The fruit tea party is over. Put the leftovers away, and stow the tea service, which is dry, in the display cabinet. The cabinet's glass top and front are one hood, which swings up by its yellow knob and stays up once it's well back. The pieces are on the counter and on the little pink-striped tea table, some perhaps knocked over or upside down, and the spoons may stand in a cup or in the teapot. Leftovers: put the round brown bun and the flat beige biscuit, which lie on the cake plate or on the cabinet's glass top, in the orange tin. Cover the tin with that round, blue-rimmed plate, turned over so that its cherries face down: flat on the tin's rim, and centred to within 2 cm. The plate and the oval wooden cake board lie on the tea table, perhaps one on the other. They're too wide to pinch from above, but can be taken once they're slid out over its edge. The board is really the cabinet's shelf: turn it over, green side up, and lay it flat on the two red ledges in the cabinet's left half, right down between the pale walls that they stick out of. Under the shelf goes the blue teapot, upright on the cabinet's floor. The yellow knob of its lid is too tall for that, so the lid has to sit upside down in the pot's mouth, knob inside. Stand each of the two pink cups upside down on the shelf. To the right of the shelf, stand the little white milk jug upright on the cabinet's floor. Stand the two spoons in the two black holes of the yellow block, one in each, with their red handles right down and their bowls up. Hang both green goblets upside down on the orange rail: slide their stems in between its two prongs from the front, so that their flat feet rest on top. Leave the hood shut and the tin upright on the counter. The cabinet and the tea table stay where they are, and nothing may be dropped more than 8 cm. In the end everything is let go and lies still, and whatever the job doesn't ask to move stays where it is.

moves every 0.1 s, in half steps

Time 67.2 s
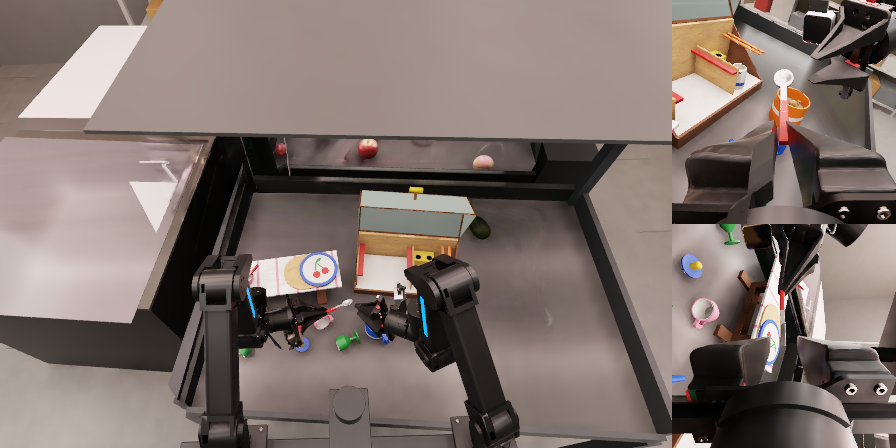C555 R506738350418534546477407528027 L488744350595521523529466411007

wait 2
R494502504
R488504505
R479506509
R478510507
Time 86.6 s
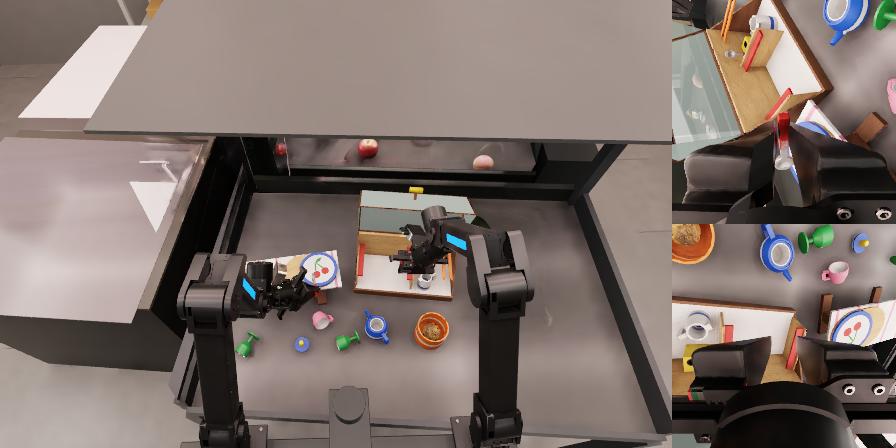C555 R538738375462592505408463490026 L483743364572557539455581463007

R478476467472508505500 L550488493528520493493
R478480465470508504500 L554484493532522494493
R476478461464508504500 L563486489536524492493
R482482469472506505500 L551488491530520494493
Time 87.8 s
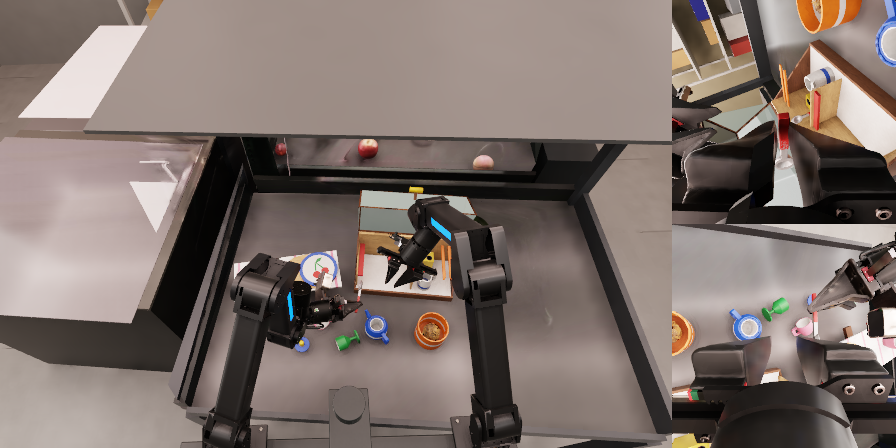C555 R528732363454582466411457518026 L511746355588534532459590516007

R496502492486504501500 L545482488530518492493
R498500492488502499500 L543480488528518491493
R500498494492502500500 L532480492526516491493
R500498494494502500500 L526480493522514493493
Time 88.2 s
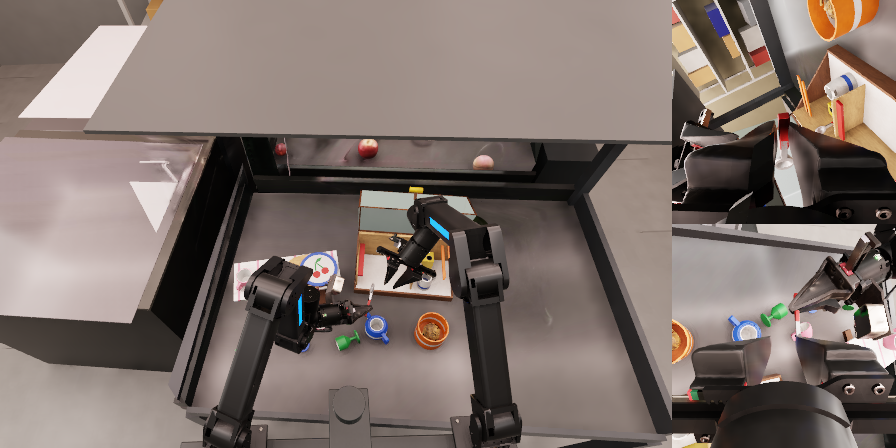C555 R528732362453580463412457521026 L517746353592528528464588530007

R500500496 L522480493520512495493
R502500496 L520482495518510495493
L516484495514508495493
L516482495514508495493
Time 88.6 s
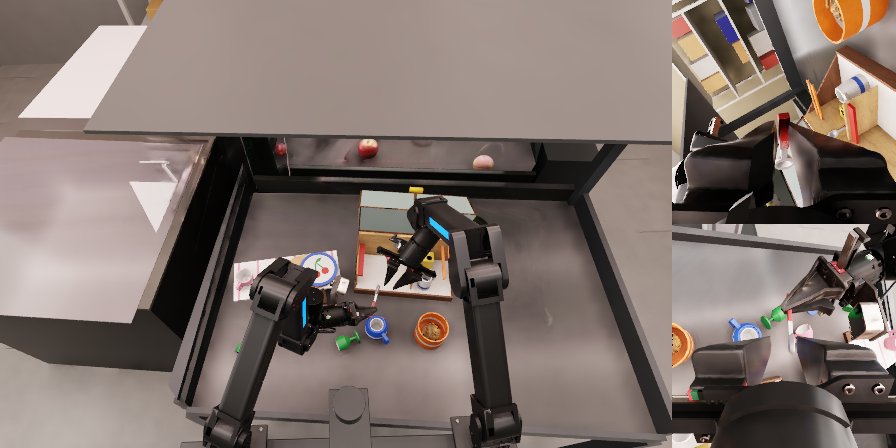C555 R528732362453579462412458522026 L520745352593525526466587536007

L516482495516510495493
L518482495516510495493
L512482497514508495493
L508482498510506497493
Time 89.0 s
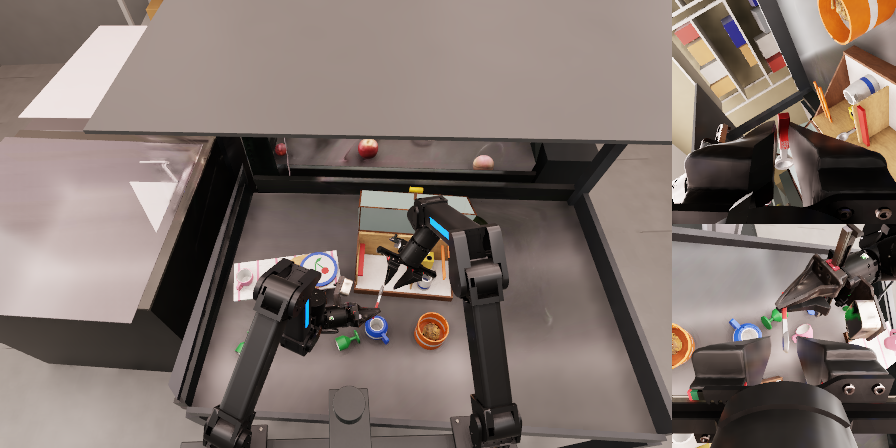C555 R528732362453579461412458522026 L522745351594523525468586541007

L504484500508504496493
L504484500508504496493
L504484500508504496493
L504484500508504496493
L504486500506504498493
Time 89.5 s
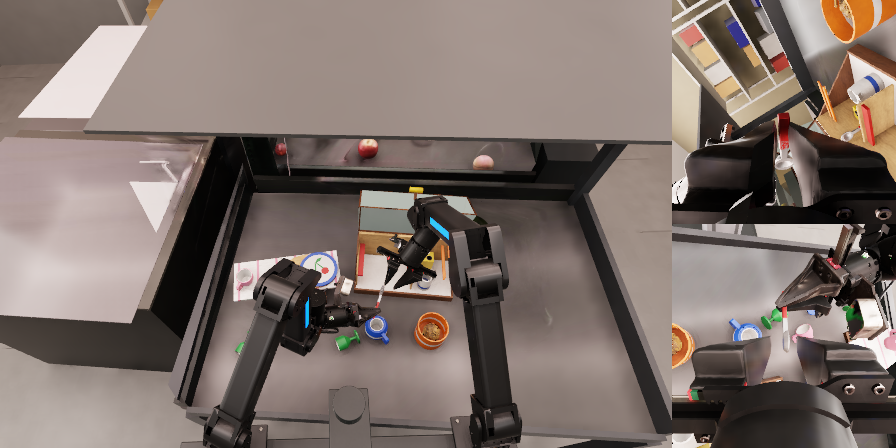C555 R528732362453579461412458522026 L522744351595522524470585543007

L502490500
L502494500
hold
hold
R494506496
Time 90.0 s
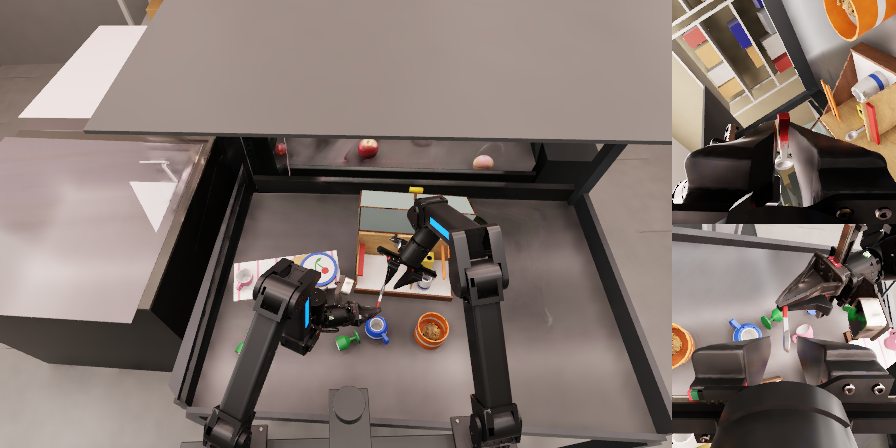C555 R528732362453579462412458523026 L523743351595521524470585544007

R490514493
R486518491500498500500
R484520493500496500500
R484520493
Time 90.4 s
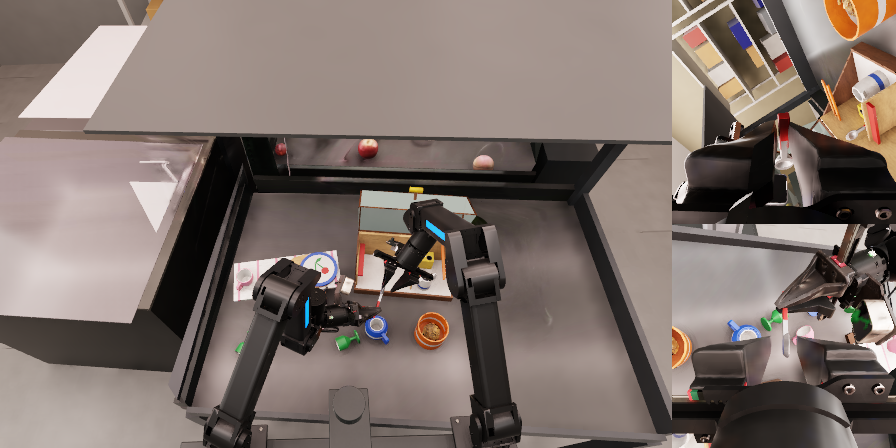C555 R526735361453579461412459521026 L523743351595521524470585544007

R484520493500496500500
R484520493
R486518491
R490514493
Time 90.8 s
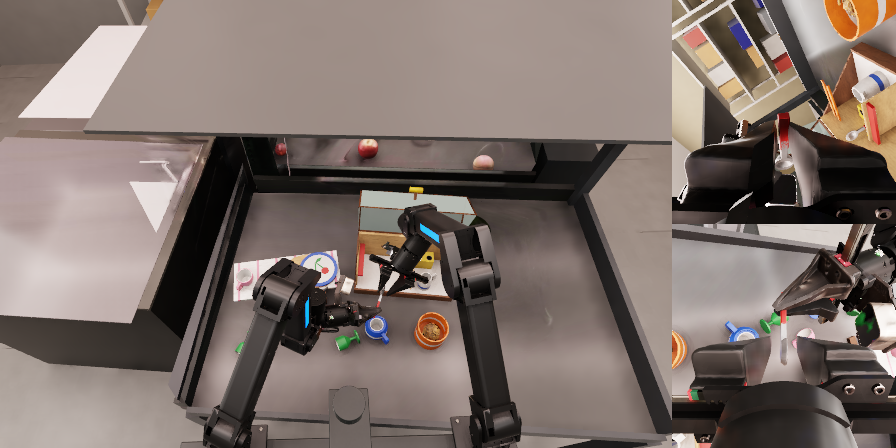C555 R524738359454579460411459520026 L523743351595521524470585544007

R492512494
R490514491
R490516491
R490514493
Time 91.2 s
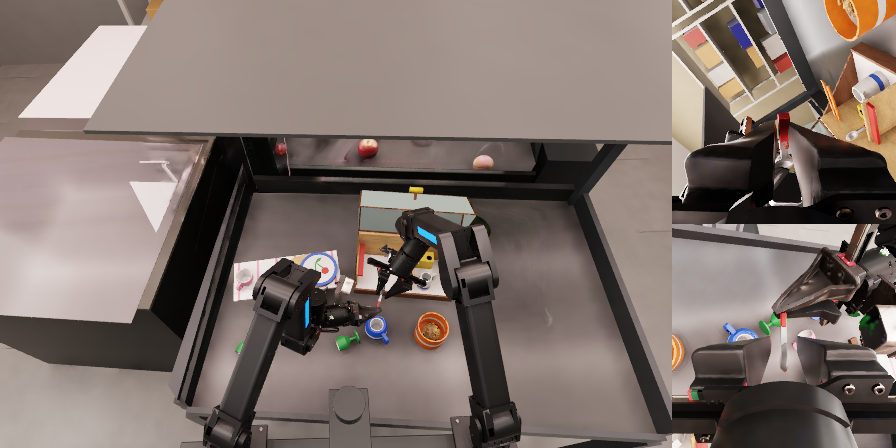C555 R522740358454579460411459520026 L523743351595521524470585544007

R494510496
R496504496
R496502498500500500474
R496502498500498500474
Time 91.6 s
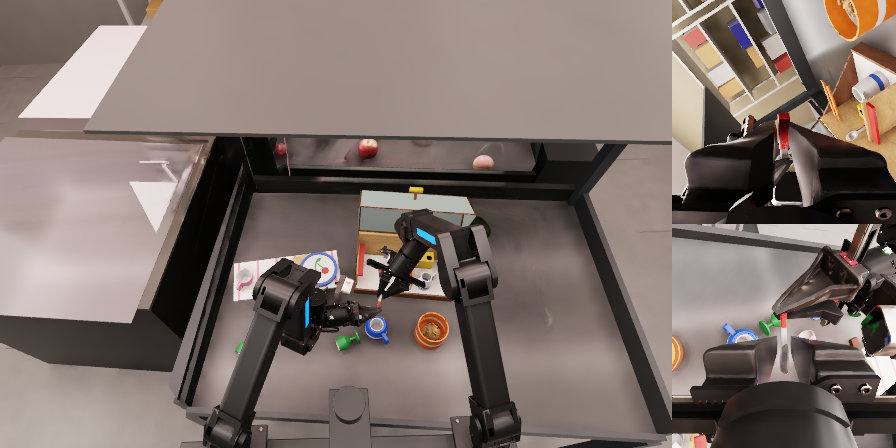C555 R522741358454579460411459520010 L523743351595521524470585544007

R498502498500498500487
R498502498500500500494
R498500498500500500494
R498500500500500500494
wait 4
L500498502500500498514
L500498502500500498511
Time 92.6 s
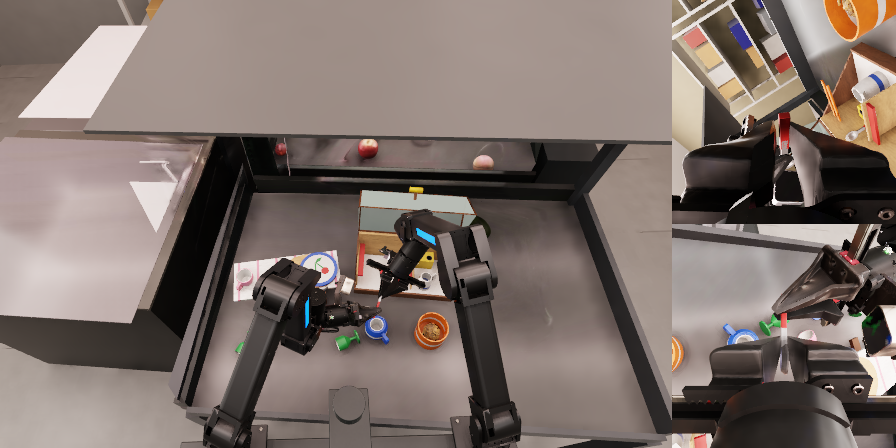C555 R522741358454579460411459520006 L523743351595521523471584545013

L500498500500500500508
L498504498
L498506498
L498504500
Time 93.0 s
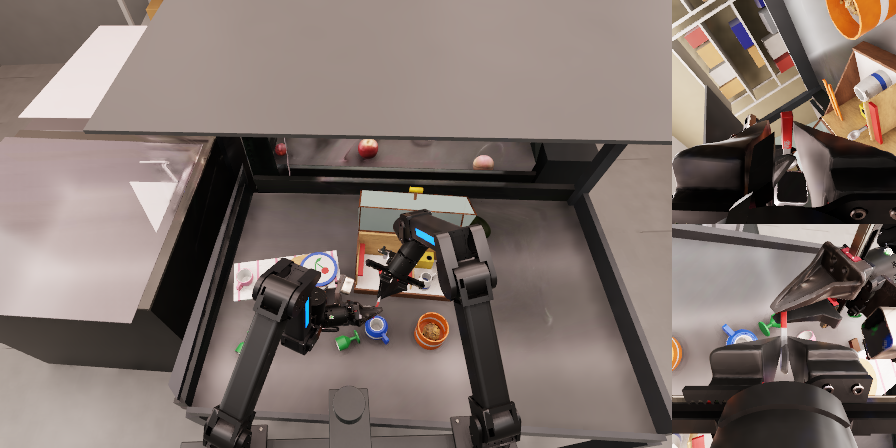C555 R522741358454579460411459520006 L523743351595521523471585545017

L488502499
L478500499
R510504509504500496494 L462494492
R519508519510502495494 L452488489
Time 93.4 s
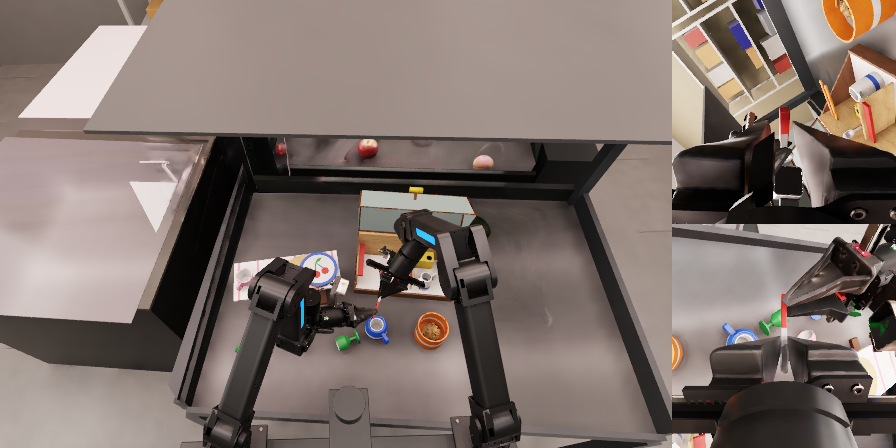C555 R522742359454580461411459520006 L518743350595522523470585543017

R538516538523502489494 L443492487504500502500
R553520551531504484494 L437496487506500506500
R544516542527502485494 L454498490504502506500
R542514540525502485494 L452508489503502512500
